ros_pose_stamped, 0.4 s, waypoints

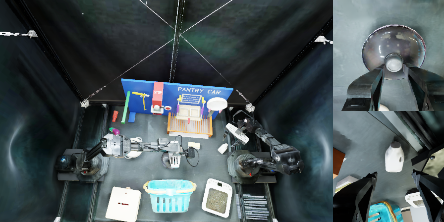R 140 -374 76, -24 24 -94, -69 -73 0, 54. L 41 -14 58, 0 1 -100, -100 -2 0, 26. Camera -231 66 1244, 45 -4 -89, 1 -100 5
right_pose: {position: {x: 0.1402, y: -0.3739, z: 0.0756}, orientation: {x: -0.915, y: 0.364, z: 0.160, w: 0.066}}
right_gripper: {position: 0.0539}
left_pose: {position: {x: 0.0408, y: -0.0144, z: 0.0580}, orientation: {x: -0.715, y: 0.699, z: 0.006, w: 0.004}}
left_gripper: {position: 0.0262}

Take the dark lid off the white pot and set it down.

right_pose: {position: {x: 0.1371, y: -0.3740, z: 0.0716}, orientation: {x: -0.910, y: 0.373, z: 0.171, w: 0.062}}
right_gripper: {position: 0.0538}
left_pose: {position: {x: 0.0408, y: -0.0145, z: 0.0580}, orientation: {x: -0.715, y: 0.699, z: 0.006, w: 0.004}}
left_gripper: {position: 0.0000}
